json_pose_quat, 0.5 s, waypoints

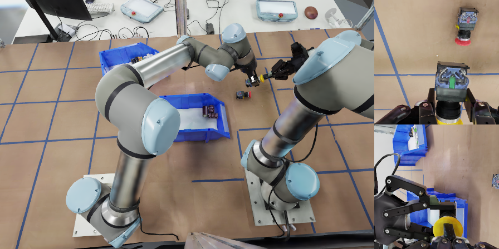R 468 -362 221, 0 86 -50, 0 -50 -86, 0. L 470 -320 195, 0 -49 -87, 100 0 0, 37. Camera -127 18 952, 46 -1 -89, -6 -100 -2
{"right": {"position": [0.468, -0.362, 0.221], "rotation": [0.499, -0.867, 0.001, 0.002], "gripper": 0.000}, "left": {"position": [0.470, -0.320, 0.195], "rotation": [0.180, 0.683, 0.684, -0.181], "gripper": 0.037}}

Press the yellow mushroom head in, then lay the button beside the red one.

{"right": {"position": [0.468, -0.353, 0.215], "rotation": [0.499, -0.867, 0.002, 0.001]}, "left": {"position": [0.469, -0.321, 0.195], "rotation": [0.180, 0.682, 0.685, -0.182], "gripper": 0.000}}
